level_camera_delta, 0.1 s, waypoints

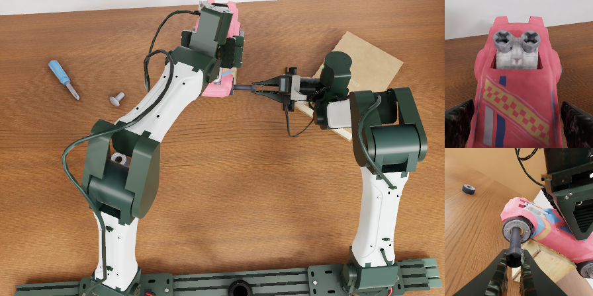R 72 786 430, -100 4 7, 4 -48 87, 18. L -26 743 525, 8 70 71, 99 1 -12, 90. Camera 886, -1 94 33, 100 1 0

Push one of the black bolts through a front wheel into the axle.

R490499500501500499486 L501506498497501500487
